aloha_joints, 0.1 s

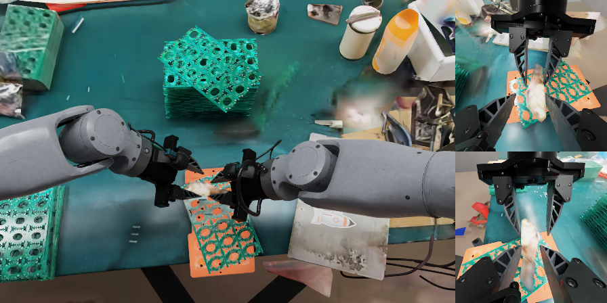R joints -1 -55 -48 -97 68 -6 14, 347 19 86, 4 73 -68, 100 -5 0, 28. L joints 32 -35 0 -99 -36 18 -37, 353 55 85, 3 -64 -77, -100 -5 0, 49. Camera 101 -39 858, 40 5 -92, 12 -99 0
[0.563, -0.619, 0.006, -1.724, -0.637, 0.307, -0.642, 0.59, -0.011, -0.964, -0.831, -1.691, 1.185, -0.108, 0.251, 0.34]

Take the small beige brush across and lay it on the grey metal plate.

[0.554, -0.597, 0.002, -1.738, -0.640, 0.308, -0.657, 0.59, -0.004, -0.940, -0.844, -1.688, 1.171, -0.124, 0.264, 0.19]
